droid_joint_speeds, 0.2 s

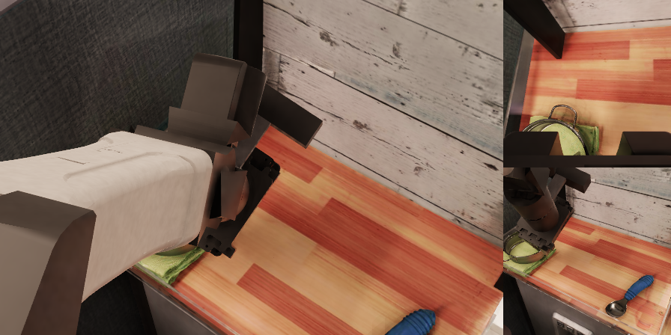R joints 20 77 33 -12 -4 20, 252 120 30, 50 25 -83, 8 -97 -25, 16. Camera -5 -131 587, 49 37 -79, 60 -80 0

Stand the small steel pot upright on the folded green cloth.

[-0.01, -0.10, 0.06, -0.15, -0.01, -0.01, 0.77]
